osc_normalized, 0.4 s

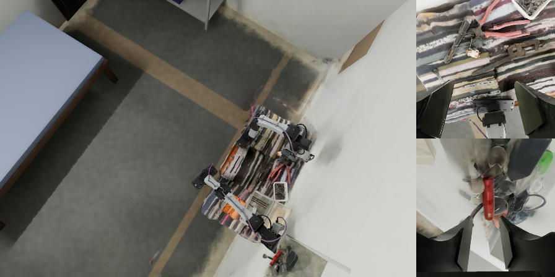R 602 -231 299, 81 7 -58, 57 11 82, 38. L 276 274 316, 49 -1 -87, 0 -100 1, 87. Camera 112 -297 1806, -17 16 -97, 68 73 0

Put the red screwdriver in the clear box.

[0.071, -0.011, -0.049, 0.011, -0.001, 0.024, 0.12, 0.000, 0.000, 0.000, 0.000, 0.000, 0.000, -1.00]
